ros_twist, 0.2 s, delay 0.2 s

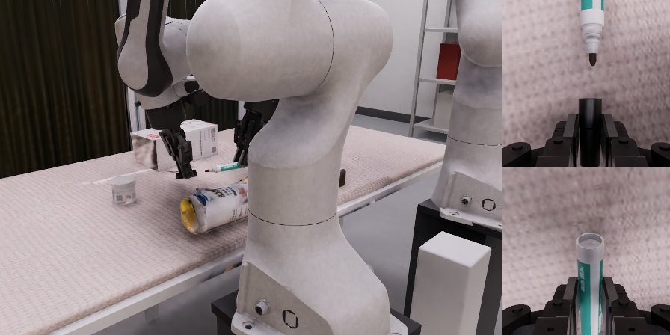R 416 -6 57, 7 40 -91, -98 17 0, 15. L 442 132 54, -5 -26 -96, -98 18 0, 14. Camera -364 622 376, 72 -61 -32, -64 -76 0

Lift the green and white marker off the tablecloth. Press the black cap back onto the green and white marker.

right_twist: {linear: {x: 0.004, y: 0.002, z: 0.001}, angular: {x: 0.00, y: 0.00, z: 0.00}}
right_gripper: {position: 0.000}
left_twist: {linear: {x: -0.003, y: -0.002, z: 0.000}, angular: {x: 0.00, y: 0.00, z: 0.00}}
left_gripper: {position: 0.000}
